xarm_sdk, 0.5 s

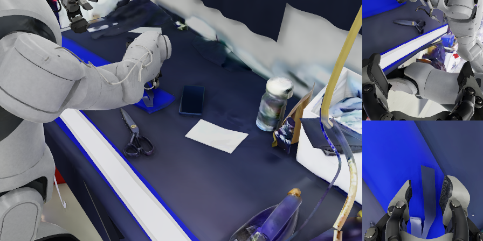R 496 177 26, 19 49 -85, 93 -36 0, 45. L 371 305 254, 11 -84 -54, 3 -54 84, 106. Camera -190 -849 865, 50 60 -63, 77 -63 1
right.set_servo_cartesian([496.3, 177.1, 26.2, 180.0, -32.0, 69.1])
right.set_gripper_position(315)
left.set_servo_cartesian([371.2, 304.6, 253.8, 122.5, -2.0, 6.6])
left.set_gripper_position(745)

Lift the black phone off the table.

right.set_servo_cartesian([495.1, 177.8, 30.5, 180.0, -31.7, 69.0])
right.set_gripper_position(340)
left.set_servo_cartesian([371.5, 304.9, 253.7, 122.4, -2.0, 6.6])
left.set_gripper_position(743)
